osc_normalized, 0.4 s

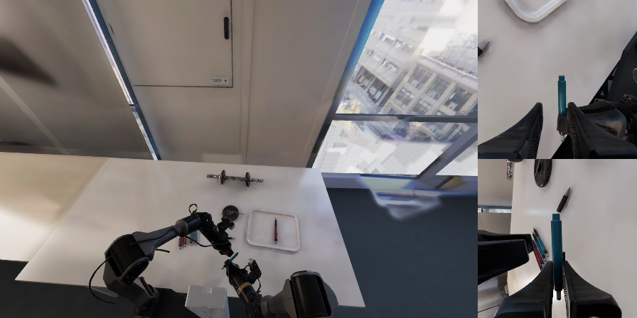R 136 7 80, 71 51 -48, -33 -37 -87, 9. L 177 13 111, -18 -45 -88, -64 -63 45, 27. Camera -100 -42 952, 71 4 -71, 6 -100 1

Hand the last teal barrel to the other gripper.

[0.000, 0.000, 0.000, 0.000, 0.000, 0.000, 1.00, -0.028, -0.019, -0.029, -0.012, 0.024, 0.039, 0.44]
